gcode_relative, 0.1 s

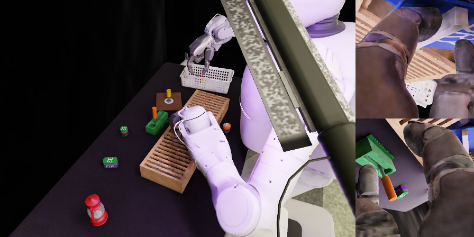R 419 -243 170, -12 32 -94, -94 -34 0, 36, tips -50 -72 200, -47 -116 200, -26 -77 96, -5 -81 91, 14 -87 80. L 340 52 94, -7 -36 -93, 98 -22 1, 20, tips -41 81 194, -40 110 194, -22 72 103, -2 75 100, 16 82 88. Camera 82 756 804, 30 -69 -66, -91 -40 1

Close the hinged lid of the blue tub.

T1 G91 G1 X0.0 Y0.0 Z0.0 A0.0 B0.0 C0.0 S38.3
T2 G91 G1 X-1.1 Y-0.1 Z-2.9 A0.0 B0.0 C0.0 S20.9
